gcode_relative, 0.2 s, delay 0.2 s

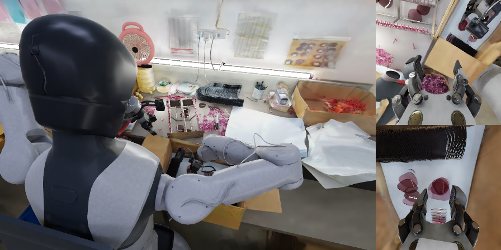R 305 -191 89, 2 38 -92, 100 -4 0, 55. L 361 18 307, 21 -37 -90, -87 -49 0, 73. Camera -181 -279 935, 68 15 -71, 22 -98 0

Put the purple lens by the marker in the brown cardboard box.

T1 G91 G1 X-0.1 Y0.3 Z-4.2 A0.0 B0.0 C0.0 S15.0
T2 G91 G1 X0.0 Y0.0 Z0.0 A0.0 B0.0 C0.0 S73.8
